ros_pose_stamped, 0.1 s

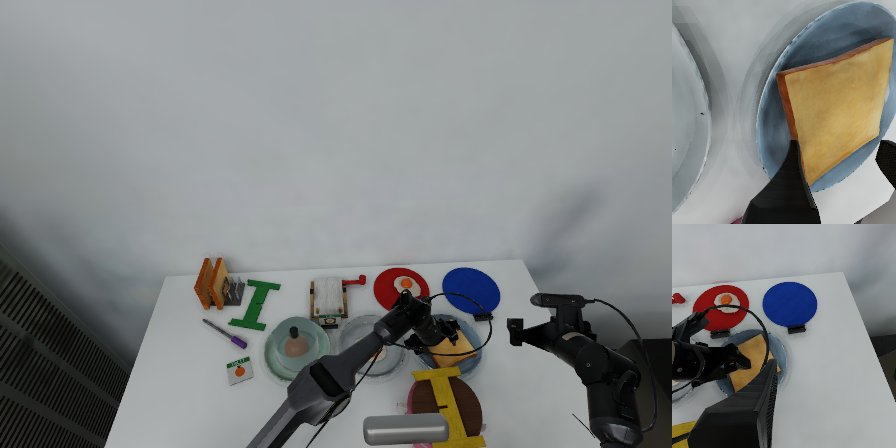R 260 -364 264, 71 -9 -70, -12 -99 1, 98. L 327 -214 53, 3 -45 -89, 10 -89 45, 65. Camera -101 59 959, 70 -2 -71, -5 -100 -2
right_pose: {position: {x: 0.2599, y: -0.3643, z: 0.2640}, orientation: {x: 0.920, y: -0.051, z: 0.387, w: 0.027}}
right_gripper: {position: 0.0976}
left_pose: {position: {x: 0.3271, y: -0.2142, z: 0.0530}, orientation: {x: 0.971, y: 0.053, z: 0.000, w: 0.233}}
left_gripper: {position: 0.0651}

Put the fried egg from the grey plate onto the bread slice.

right_pose: {position: {x: 0.2598, y: -0.3646, z: 0.2640}, orientation: {x: 0.920, y: -0.051, z: 0.387, w: 0.028}}
right_gripper: {position: 0.0985}
left_pose: {position: {x: 0.3246, y: -0.1994, z: 0.0639}, orientation: {x: 0.970, y: 0.053, z: 0.008, w: 0.237}}
left_gripper: {position: 0.0653}
